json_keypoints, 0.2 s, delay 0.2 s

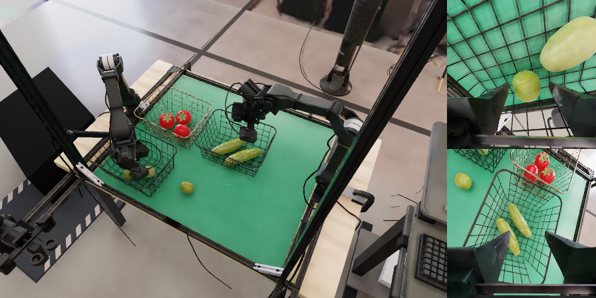R 28 -81 194, 3 47 -88, 91 36 23, 60. L -280 263 32, -18 7 -98, -30 -95 -1, 68. Camera -688 -381 1093, 52 28 -81, 47 -88 0
{"right": {"points": [24.2, -137.3, 299.2, -7.7, -94.7, 184.5, 64.4, -66.3, 202.6]}, "left": {"points": [-258.2, 254.6, 149.7, -293.3, 221.4, 31.3, -266.7, 305.3, 32.6]}}

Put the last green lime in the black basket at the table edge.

{"right": {"points": [24.2, -137.2, 299.3, -8.0, -94.9, 184.4, 65.0, -66.1, 202.8]}, "left": {"points": [-253.3, 213.6, 225.5, -293.9, 179.2, 109.1, -243.7, 252.4, 103.9]}}
